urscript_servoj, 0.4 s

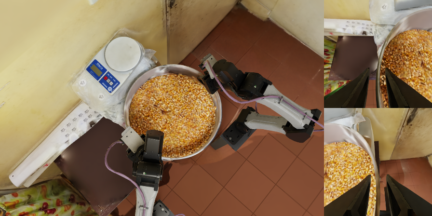R joints 14 57 69 -60 6 16, 258 -264 298, 68 6 -73, -3 -99 -11, 32. L joints -53 82 90 -70 -28 -48, 258 104 299, 62 -5 -78, 1 -100 7, 32. Camera 91 108 1303, 18 -16 -97, -70 -71 -2
servoj([0.2452, 0.9869, 1.2114, -1.0559, 0.1086, 0.2757]) # right
rq_move(164) # right
servoj([-0.9180, 1.4299, 1.5671, -1.2216, -0.4849, -0.8319]) # left
rq_move(163) # left

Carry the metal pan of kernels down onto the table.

servoj([0.2358, 0.9811, 1.1841, -0.9993, 0.0882, 0.2550]) # right
rq_move(179) # right
servoj([-0.9003, 1.3993, 1.5147, -1.1432, -0.4567, -0.8034]) # left
rq_move(180) # left
